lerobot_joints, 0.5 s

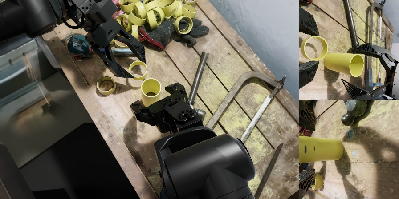R joints -53 -47 81 -120 133 -43 -9, 337 29 60, 12 65 -75, -98 18 0, 78. L joints 12 26 -5 -118 -13 25 -67, 351 110 50, 22 -74 -63, -96 -29 0, 50. Camera 198 -149 707, 18 24 -95, 80 -60 0
{"right_j1.pos": -52.5, "right_j2.pos": -46.6, "right_j3.pos": 81.0, "right_j4.pos": -120.4, "right_j5.pos": 132.8, "right_j6.pos": -42.8, "right_j7.pos": -9.1, "right_grip.pos": 82, "left_j1.pos": 12.2, "left_j2.pos": 26.2, "left_j3.pos": -4.7, "left_j4.pos": -118.0, "left_j5.pos": -12.9, "left_j6.pos": 25.2, "left_j7.pos": -67.4, "left_grip.pos": 53}

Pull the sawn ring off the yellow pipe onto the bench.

{"right_j1.pos": -53.7, "right_j2.pos": -50.7, "right_j3.pos": 79.8, "right_j4.pos": -124.7, "right_j5.pos": 130.8, "right_j6.pos": -43.8, "right_j7.pos": -9.7, "right_grip.pos": 82, "left_j1.pos": 12.9, "left_j2.pos": 24.9, "left_j3.pos": -5.5, "left_j4.pos": -112.5, "left_j5.pos": -13.3, "left_j6.pos": 21.0, "left_j7.pos": -64.6, "left_grip.pos": 70}
